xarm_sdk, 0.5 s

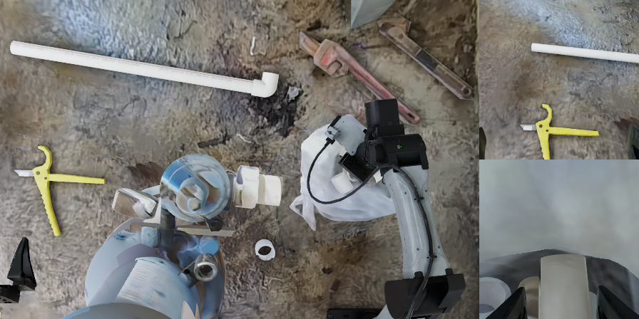R 409 -168 45, -13 7 -99, 76 -63 -15, 49. L 273 511 306, 84 0 -55, 1 -100 2, 98. Camera 497 129 1060, -10 -4 -99, 2 -100 4
right.set_servo_cartesian([408.9, -168.1, 45.0, -171.4, 1.6, 50.8])
right.set_gripper_position(424)
left.set_servo_cartesian([272.6, 511.2, 306.4, 177.4, -56.8, 2.8])
left.set_gripper_position(850)

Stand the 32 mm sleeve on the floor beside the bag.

right.set_servo_cartesian([408.9, -168.3, 45.0, -171.4, 1.6, 50.8])
right.set_gripper_position(225)
left.set_servo_cartesian([272.6, 511.2, 306.7, 177.5, -56.9, 2.8])
